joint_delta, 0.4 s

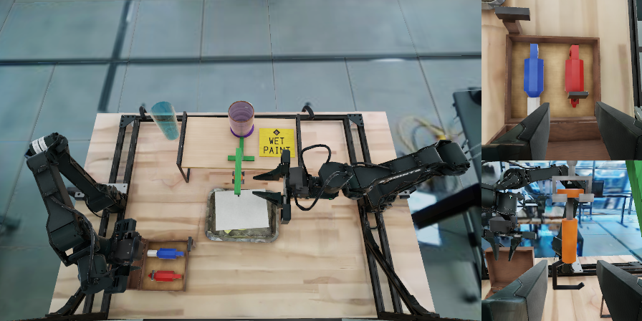R joints 13 72 48 22 15 0, -42 -42 329, 6 100 -1, 100 -6 1, 36. L joints -62 75 65 -65 -17 -61, -208 293 175, -7 -39 -92, -100 -2 8, 34. Camera -300 -7 1038, 42 1 -91, 0 -100 -1

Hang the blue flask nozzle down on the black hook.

R500500500500500500501 L705679472573646715501
